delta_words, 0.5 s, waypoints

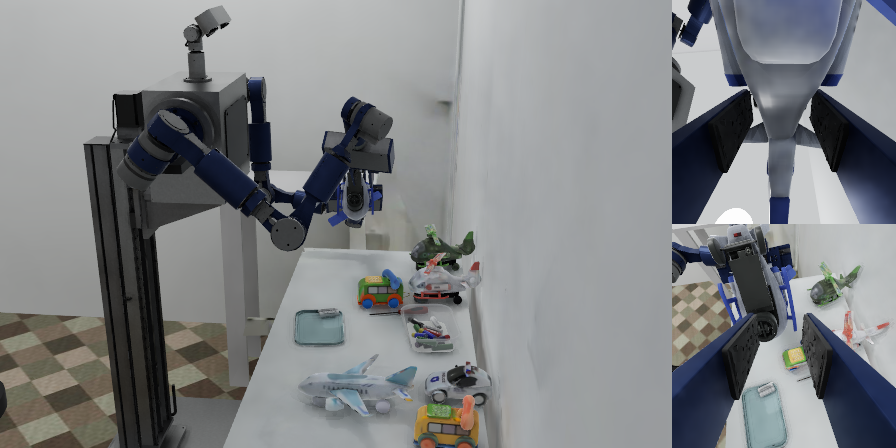R 66 521 1737, 11 70 70, 97 6 -22, 32. L 48 556 1876, -2 -67 -74, 100 -1 -1, 44. Camera 868, 0 34 94, 100 0 0

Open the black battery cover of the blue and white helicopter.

R left 21 up 2 away 59 tipaway 2 ccw 12 tipright 4 open 1 L right 0 close 44
